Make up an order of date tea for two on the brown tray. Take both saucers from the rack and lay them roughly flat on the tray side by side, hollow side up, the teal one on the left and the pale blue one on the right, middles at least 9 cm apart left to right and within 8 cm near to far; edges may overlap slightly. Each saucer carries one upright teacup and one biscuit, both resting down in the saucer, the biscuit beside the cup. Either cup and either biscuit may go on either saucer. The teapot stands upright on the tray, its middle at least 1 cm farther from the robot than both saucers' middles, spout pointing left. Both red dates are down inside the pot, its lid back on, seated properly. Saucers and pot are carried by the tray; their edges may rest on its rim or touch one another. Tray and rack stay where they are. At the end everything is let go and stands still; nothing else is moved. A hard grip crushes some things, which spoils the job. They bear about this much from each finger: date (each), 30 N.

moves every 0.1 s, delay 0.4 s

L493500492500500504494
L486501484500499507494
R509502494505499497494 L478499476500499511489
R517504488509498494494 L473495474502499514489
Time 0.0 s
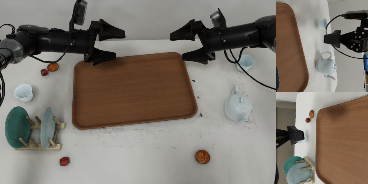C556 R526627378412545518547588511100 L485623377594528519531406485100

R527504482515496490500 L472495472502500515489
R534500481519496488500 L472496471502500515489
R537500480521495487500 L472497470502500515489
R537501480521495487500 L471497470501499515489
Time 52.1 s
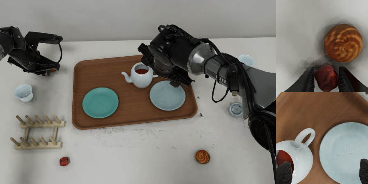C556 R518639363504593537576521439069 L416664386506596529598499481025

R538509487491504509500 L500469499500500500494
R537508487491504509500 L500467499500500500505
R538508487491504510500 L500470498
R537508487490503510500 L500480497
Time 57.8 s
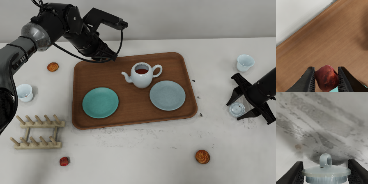C556 R571663344462592495549516414046 L471635379524591535584499446024

R501486504 L541509494501507498500
R501489502 L528508495501505498500
R501490502 L524509497501504498500
R501492502 L522509500502504498500
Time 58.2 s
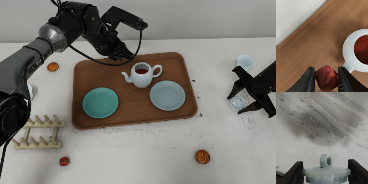C556 R571658347462592496549516414046 L485633378529589536579499439024

R501495502 L523510500502504498500
R501498501 L521509500502504498500
L515509500501502498500
L510510501
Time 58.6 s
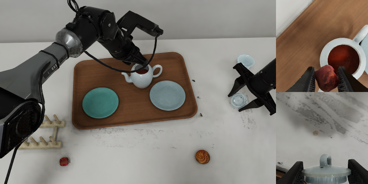C556 R571656347462592496549516414046 L494636376531588535575499434024

L507510501
L507511501501501499500
L506512500
L506514499
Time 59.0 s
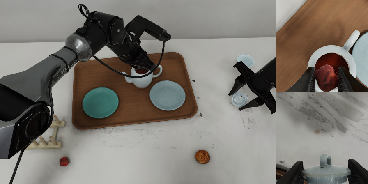C556 R571655348462592496549516414046 L499638375533588534573499432024

L505513499
L504510499
L503507499
L503506499
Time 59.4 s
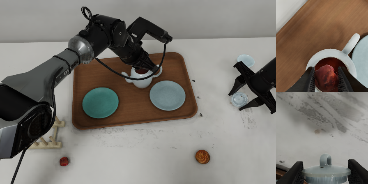C556 R571655348462592496549516414046 L500640376533587535573500432024

L503506499
L503506499
L503505499
L502503499
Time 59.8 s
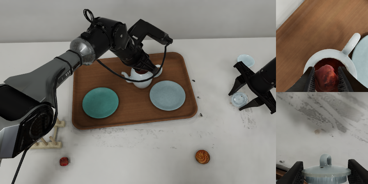C556 R571655348462592496549516414046 L501642376533587535573500432024

L502501499
hold
hold
hold
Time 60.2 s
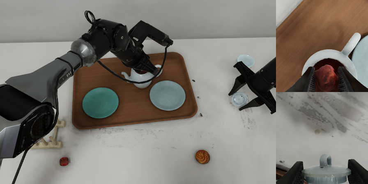C556 R571655348462592496549516414046 L501643376533587535573500432024

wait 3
L500500500500501500514
L500500500500501500509
hold
hold
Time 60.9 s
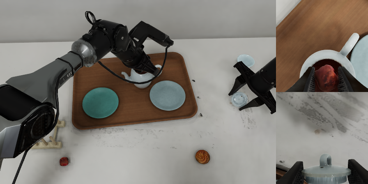C556 R571655348462592496549516414046 L501643375534587535573499431024

hold
hold
hold
L497489499
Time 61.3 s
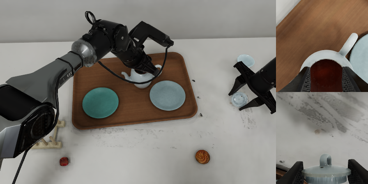C556 R571655348462592496549516414046 L502643375534587535572499431033

L495479496
R498500510504499494500 L491469491500498500507
R496500520508498488500 L487459488500497500507
R495500530512497483500 L481470480498494500500
R496500535515498481500 L475486473496491502500
R497500536515498480500 L470500469494489503500
R497500536515498480500 L470505470495489503500
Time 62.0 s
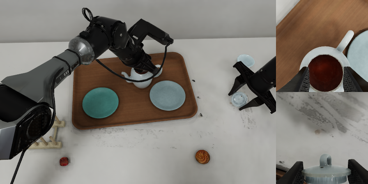C556 R570655348465593496551515415046 L501638373534588534572499431037

R497500535516498480500 L472504471496489502500
R497503534515498480500 L473502472497488502500
R498505534515498480500 L473502472497488502500
R497505534515497480500 L472502472497488502500
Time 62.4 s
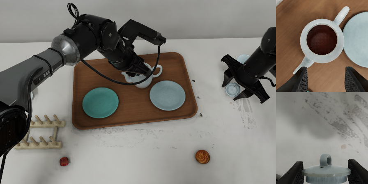C556 R568655358485599508558515420046 L493635364530590531578496437039

R497504534515497480500 L473503471497489502500
R496504534515497480500 L473503471496488502500
R495503533515497481500 L473503471496488502500
R495503533515496481500 L473503471496488502500
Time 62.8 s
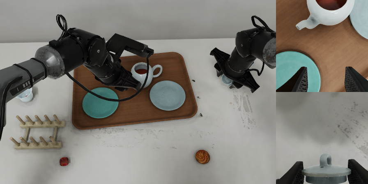C556 R568655368508597524564513424046 L484637353524593528585494448039

R495503533514496481500 L472504471497489503500
R494502533514496480500 L472505471497489503500
R494502532514496480500 L472505471496488503500
R496502530513497479500 L472505471496488502500
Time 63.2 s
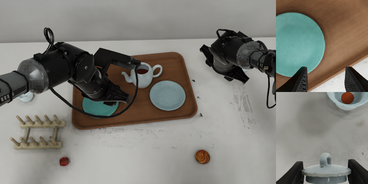C556 R567655379529587539570509429046 L476640342518595525591493459039

R497502530513497479500 L472505471496488502500
R497502530513497479500 L471506470496489503500
R497503531513497479500 L472506470496489503500
R496505531513497479500 L472506470496489503500
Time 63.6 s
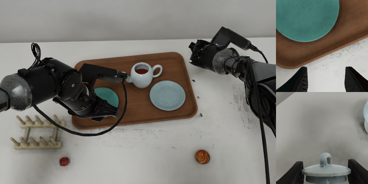C556 R564655391543572555575505434046 L468642331512597521595494471039

R498509522510498484500 L473505473496489502500
R500511513506499490500 L476504477497490502500
R501511506503500494500 L480504480498492502500
R502508503502501496500 L487502488499495502500
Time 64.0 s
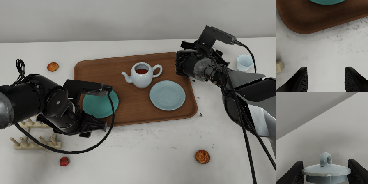C556 R562655402555551566578497438046 L459645320508599515598495483039

R502507501 L488501490499496502500
R502508500 L488500492499496502500
R502508499 L488501491499496502500
R501508499 L489501491499497502500
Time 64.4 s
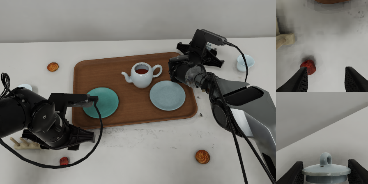C556 R561658406558540571579493439046 L453647312505599511600496493039

R502507499 L489501491499497502500
R502507499 L489501492499497502500
R502507499 L490501492499497501500
R502508499 L490501493499497501500
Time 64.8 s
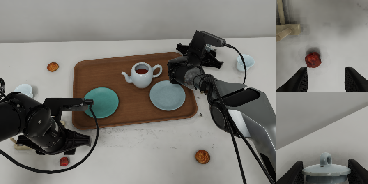C556 R561659407559539571579493439046 L450647309504599510600497496039

R502506499 L492500495
R502505499 L495499497
R502504499 L496499498
R501504499 L496499499
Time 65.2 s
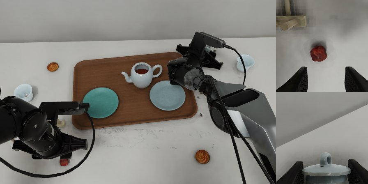C556 R561660407559539571579493439046 L448648307503600509600497499039

R502504499 L497499499
R501503499 L497499499
L497499499
L498500498
L498500499
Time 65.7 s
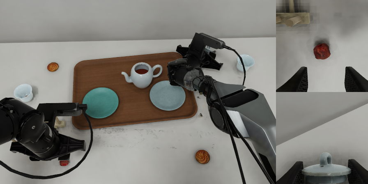C556 R562661407559539571579492439046 L447648306503600509600497500039

hold
hold
hold
L499509501
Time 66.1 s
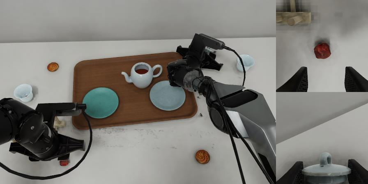C556 R562661407559538571578492438046 L447648306503600509600497501039

L498517502
L498527502
R500501500 L500534504
R500501500499500500518 L501533504
R500501501499499500518 L501529504
R500501500500500501510 L501523504
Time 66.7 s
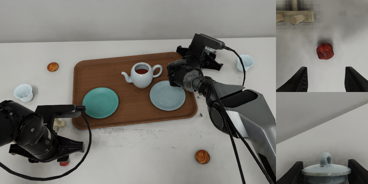C556 R562661407560538571578492438046 L446650306502600508600498501039

L501519503
L501512503
L501508501
L501505501
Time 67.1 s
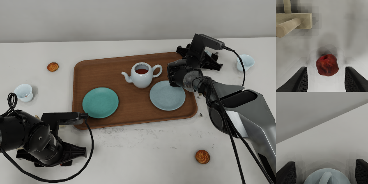C556 R562661407560538571578492438063 L446660306502600508600498501039

L501504500
L501504500500500501494
L501503500500500501494
L500503500500500500489
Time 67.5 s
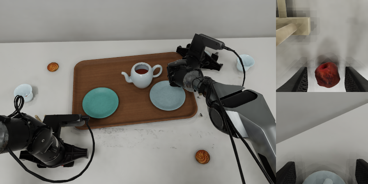C556 R562661407560538571578492438063 L446663307502600509600498501039

L501501500500500500489
L501501500500500500489
L501500499500500500489
L501500500500500500494
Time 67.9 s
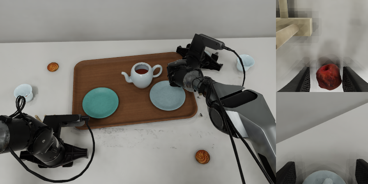C556 R562662407559538571578492438063 L445664307501600509600499502032

L501500500500500500494
R498492497 L500500500500500500494
R496485494499499499500 L500500500500500500505
R494477492
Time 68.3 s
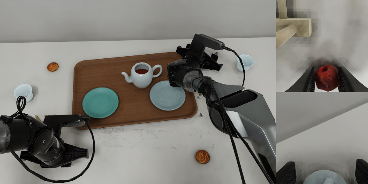C556 R562662407559539571578492438063 L446664307501600509600498501024

R491472492
R489475488497502505494 L500494500
R488479484493505509494 L500488499
R489486484490506511489 L500482499
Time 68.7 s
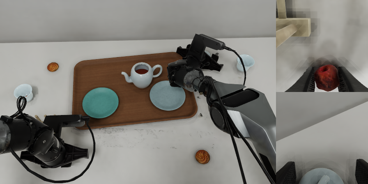C556 R561660405559540570579491439063 L446664307501600509600498501024

R492491486491505510489 L500478501
R494493490493504508489 L501478502
R496492493495504506489 L502481502
R497492496497503504489 L502486501
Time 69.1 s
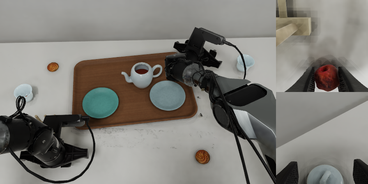C556 R557654402557547567578495437056 L445663307501600509600499501024

R497491496497502504493 L502488501
R496491496496502505500 L502488502
R495490495495503506500 L503487502
R495490494495503506500 L503486502
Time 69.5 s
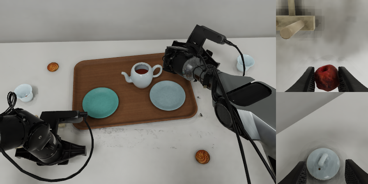C556 R555654398555558560575497434039 L445658307500600509600499501024

R496491494496503505500 L502487502
R498491497497502503500 L502490502
R500492500 L502493502
R501492501 L502494502
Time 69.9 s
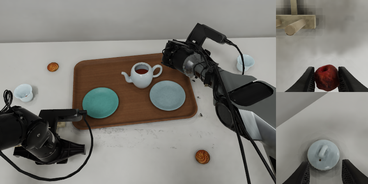C556 R553654396552565555574498432034 L445656307500600509600500501024

R502493501 L502494502
R501493501 L502494502
R501494501 L502495502
R500495501 L501497501
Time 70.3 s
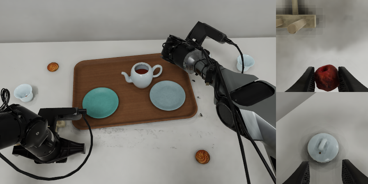C556 R552653395550569552572499431034 L445654307500600509600500501024

R500497500
hold
hold
hold
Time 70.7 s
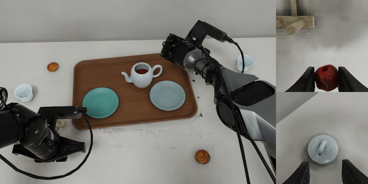C556 R552652395551569552572499431034 L446653307501600509600499501024

hold
hold
R505507507501500500494 L506497508501501500500
R509513514501499500494 L513493516503502500500
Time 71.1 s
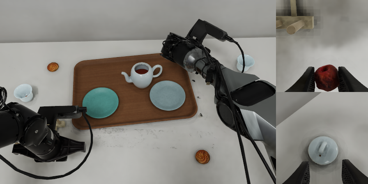C556 R552651395551568552572499431034 L446653307501600509600499501024

R513520519 L520490524504503500500
R518527522 L522491527504503500500
R516525518 L522492528504503501500
R511521514 L522492529504503501500
R505515509 L522492529504503501500
R501510506 L522492529505503501500
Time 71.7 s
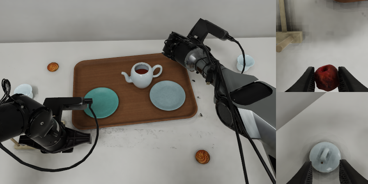C556 R554653398551568552572500430029 L451649313504599514600497499024

R500508503 L522492529505503502500
R500508503 L523492529505503502500
R500508502500499500494 L523492530505503502500
R500508502500499500494 L522492530505503501500
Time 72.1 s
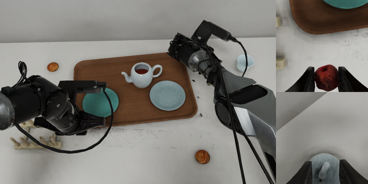C556 R558658402552568552572499430029 L459645323505598519600496495024

R501507502500499500489 L522492530505503501500
R501504501500500500489 L523492529505503501500
R501501501500500500490 L523492530505503502500
R501500500500500500492 L523493530505503502500
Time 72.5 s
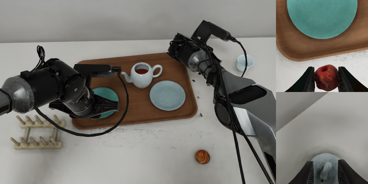C556 R558659402551568553572499431025 L467641334506597525600496491024

R501491500500500500494 L523494530505503502500
R501484498500499500495 L523495530505504501500
R502477495500492500495 L524496531506504501500
R502471492500485500495 L524497532506504502500
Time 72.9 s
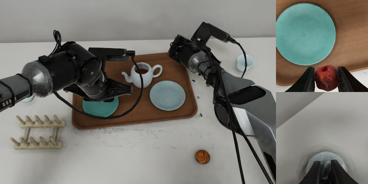C556 R558660403551568553573499431010 L476637344508595531599496488024

R501469491501480500504 L525500532506504502500
R501469491502477500500 L525502532506505502500
R501471491502476499500 L525506531506505502500
R500473491502477499500 L524509530506504502500
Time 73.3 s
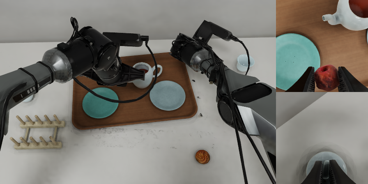C556 R558657401549569554576498435008 L484634355510593537599495485024

R500480494501483499500 L516509520504503502500
R499487497501491499500 L513511517503503502500
R498492498501496499500 L512511516503503502500
R498495498 L512511517503503502500
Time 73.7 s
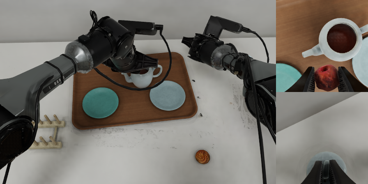C556 R559649398534569564589499455008 L493633365512590542598496481024

R499495498 L511510514503502502500
R498494499 L507512509502502502500
R499495499 L505513505502502502500
R499497499 L503513503
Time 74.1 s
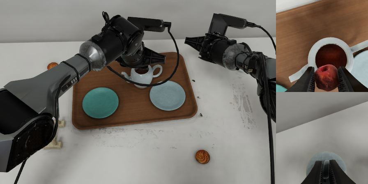C556 R560646398527568568593499464008 L498636372513588545598497479024

R499499499 L504512504
L504513504
L504514503
L503512503
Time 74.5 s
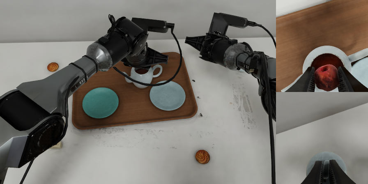C556 R560645397527568568594499465008 L500639374513588546597498478024

L503509502
L502507502
L502506501
L502507501
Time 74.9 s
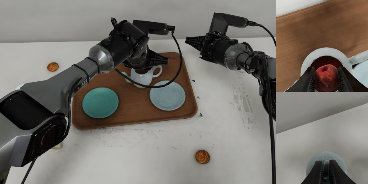C556 R560644397527568568594498465008 L500641375513588546597498477024

L502507501
L502506501
L501505501
L501503500
hold
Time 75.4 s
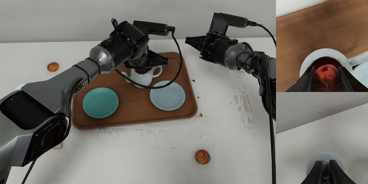C556 R560644397527568568594498465008 L500642375513588546597498477024

hold
hold
hold
hold
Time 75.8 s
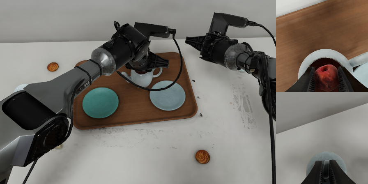C556 R560644397527568568594498465008 L501643375512587547597499476024

hold
L500501500
L500500500500500500514
L500500500500500500509
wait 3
